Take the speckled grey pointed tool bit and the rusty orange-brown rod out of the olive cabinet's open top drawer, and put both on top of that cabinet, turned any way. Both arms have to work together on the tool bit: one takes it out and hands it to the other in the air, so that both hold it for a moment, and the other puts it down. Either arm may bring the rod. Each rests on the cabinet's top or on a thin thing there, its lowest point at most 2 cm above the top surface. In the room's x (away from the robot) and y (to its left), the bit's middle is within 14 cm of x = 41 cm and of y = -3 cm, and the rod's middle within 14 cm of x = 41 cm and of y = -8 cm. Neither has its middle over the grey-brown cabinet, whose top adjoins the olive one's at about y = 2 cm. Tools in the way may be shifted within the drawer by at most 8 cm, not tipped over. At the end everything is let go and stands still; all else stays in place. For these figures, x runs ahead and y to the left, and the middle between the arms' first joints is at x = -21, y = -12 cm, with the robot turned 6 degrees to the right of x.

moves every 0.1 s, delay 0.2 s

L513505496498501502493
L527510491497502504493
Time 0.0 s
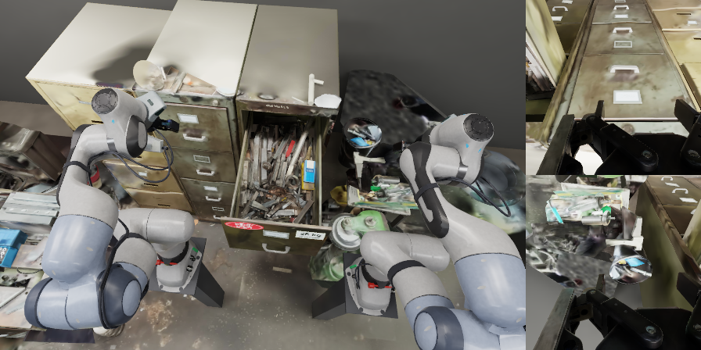C559 R631709395505590543400502507088e604663249 L412706420508587549401501514088e409664269

L540514487495503506494
L534511489496502504500
L536511487496502504493
L537512486496502504493
L543515484495503505493
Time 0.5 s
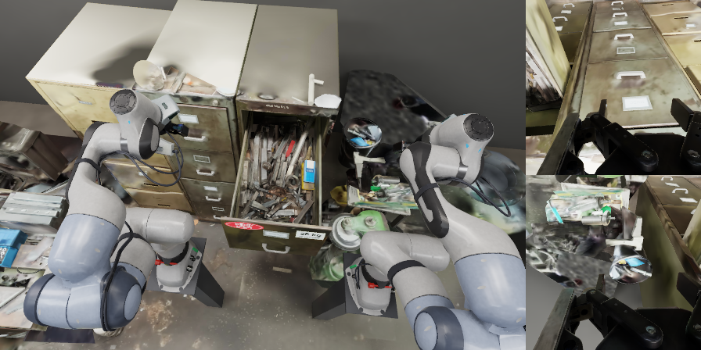C559 R631709395505590543400502507088e604663249 L421709418504589546402496517081e409664269

L534511487496502504500
L535512487496502504494
L537513486495502504494
L543516485494502505494
L534512488495501504500
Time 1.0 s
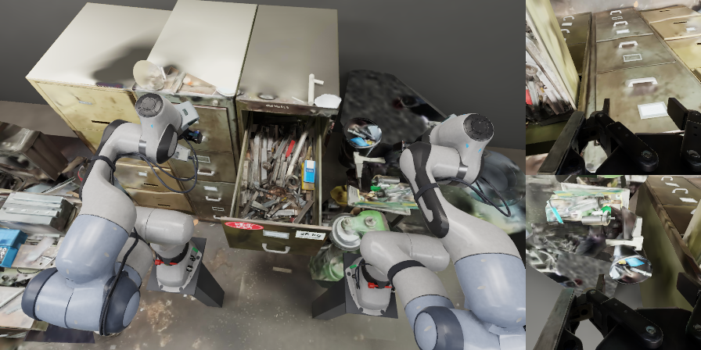C559 R631709395505590543400502507088e604663249 L433714413500591542403490522071e408664269

L536512488495502504493
L538511488494502504493
L545512486494503505493
L536507489495501504500
L538508489494501504493
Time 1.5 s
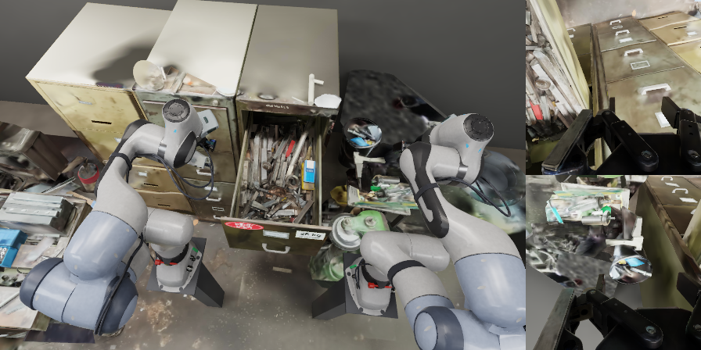C559 R631709395505590543400502507088e604663249 L445719409496593537405485526062e408662271

L540509488494502504493
L546511486493502505493
L537508489494502504500
L538508488494502504493
L540509488493502504493
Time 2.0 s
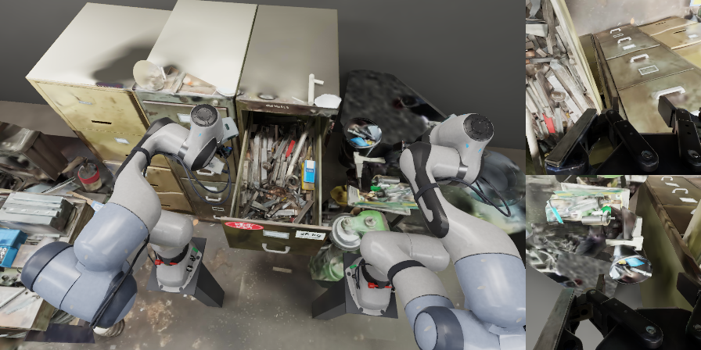C559 R631709395505590543400502507088e604663249 L458724405491594533407480531054e410657276

L546511485493502505494
L537508488494501504500
L539510488494501504493
L541511487493501505493
L545512485493502506493
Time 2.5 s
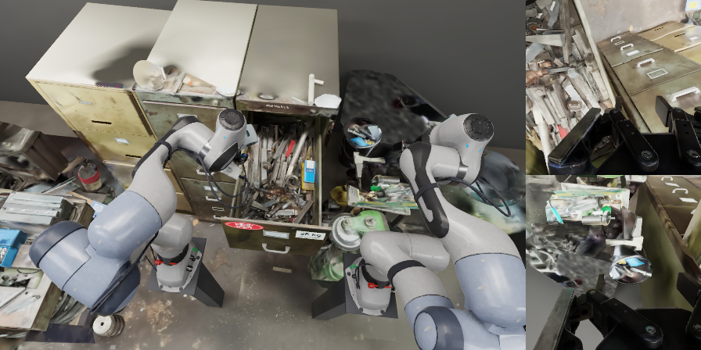C559 R631709395505590543400502507088e604663249 L470729401486595529410475536048e413651283

L548516484492502507487
L548518486492503507488
L539516490492502507488
L535519493492502508500
L533522494493502509500
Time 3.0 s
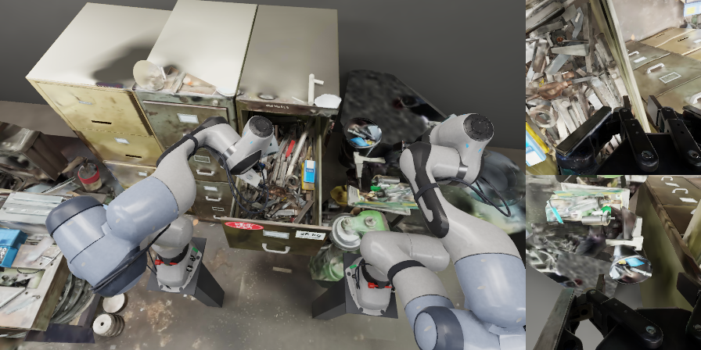C559 R631709395505590543400502507088e604663249 L486735394480595523414472542028e419646293

L527518497495501508500
L525524496496500505500
L522529496498499503500
L521533497
L516539498
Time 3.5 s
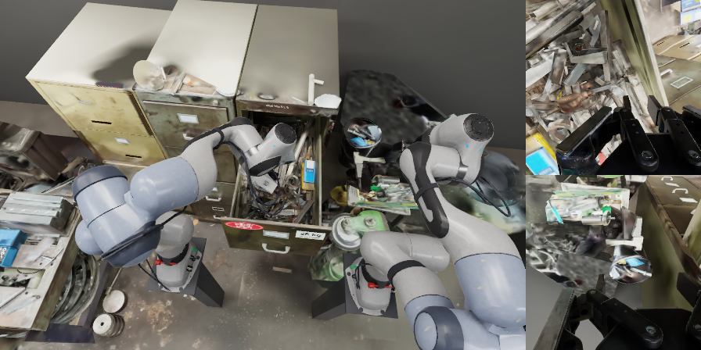C559 R631709395505590543400502507088e604663249 L496745390474595517418469547028e426641307

L510543499
L505544501
L501535502
L500531502
L500527502
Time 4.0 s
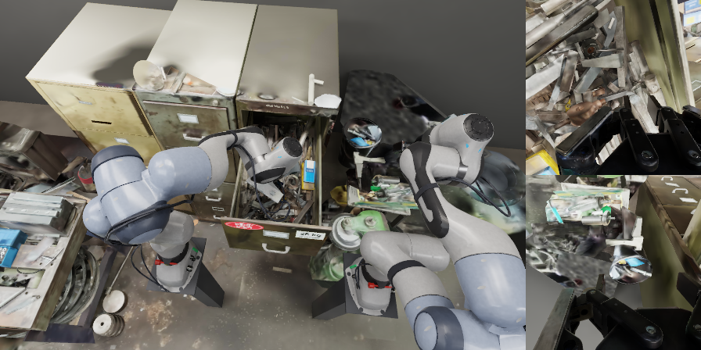C559 R631709395505590543400502507088e604663249 L500759388473595516418468547028e431639318

L500524502
L499522501
L500519501
L500516502
L500514502
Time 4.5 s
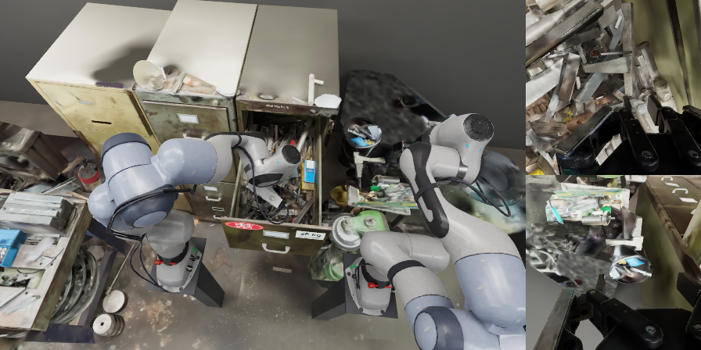C559 R631709395505590543400502507088e604663249 L500768388472595516418468547028e432639327

L500513502
L500512502
L500512502
L500510502
L501507502
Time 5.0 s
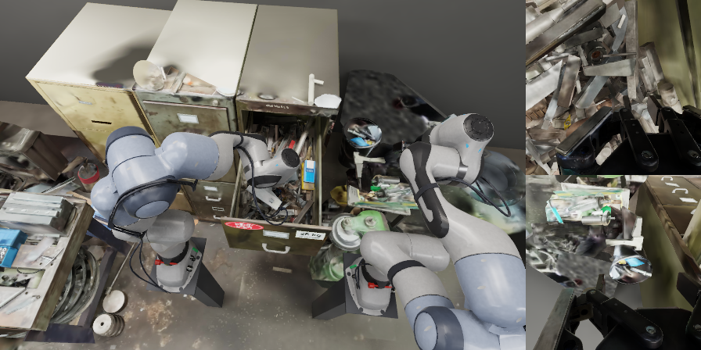C559 R631709395505590543400502507088e604663249 L499772388472595516418468547028e433639332

L501505502
L501503502
L501502503
L501502503
L500502503
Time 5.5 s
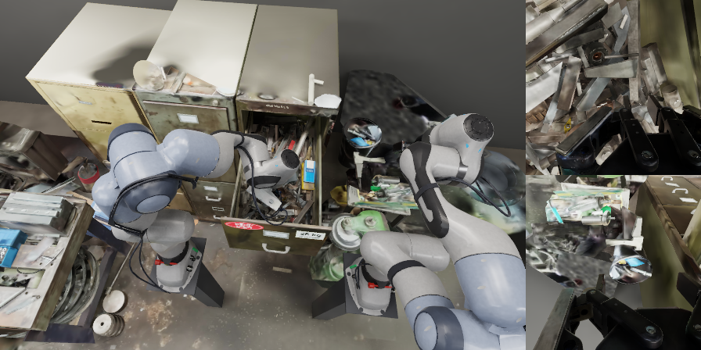C559 R631709395505590543400502507088e604663249 L499774387472595515418468547028e433639334

L500502503
L500502503
L500502503
L500502503
L500502502
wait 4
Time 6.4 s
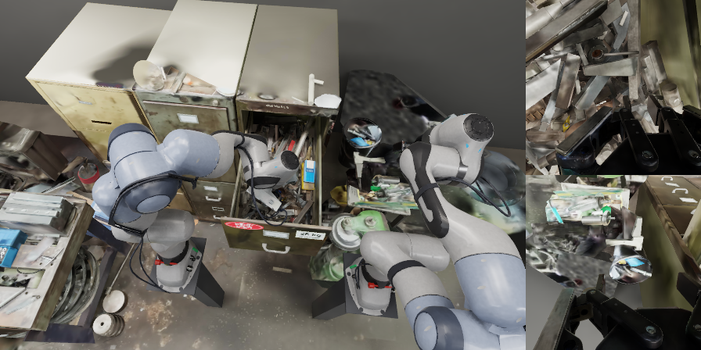C559 R631709395505590543400502507088e604663249 L499774388472595517417468546028e433639334

hold
L496509500499499500500
L492518500500498500500
L489525500
L490528498498497500500
L493522497497497500500
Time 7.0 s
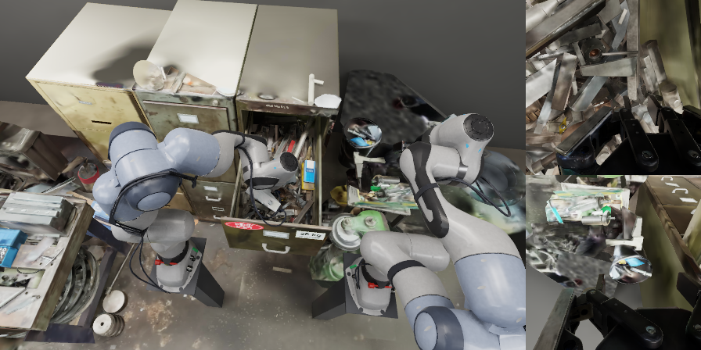C559 R631709395505590543400502507088e604663249 L498776389472594518417467545028e433639336

L495518499497498499500
L497515501
L496512503
L496509503
L496508502
